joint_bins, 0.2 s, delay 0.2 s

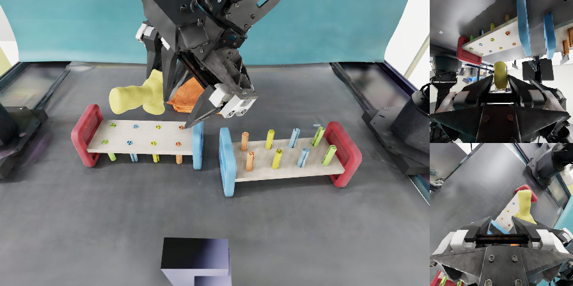R joints 10 13 4 -4 40 -29, -84 45 173, -4 54 -84, 75 58 33, 51. L joints 16 27 -9 -31 96 -43, 1 87 162, -64 40 -66, -52 -85 -2, 37. Camera -392 7 398, 72 -3 -70, -3 -100 2

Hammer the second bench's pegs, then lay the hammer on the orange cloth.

126 146 91 132 168 119 201 121 136 120 125 132 124 0
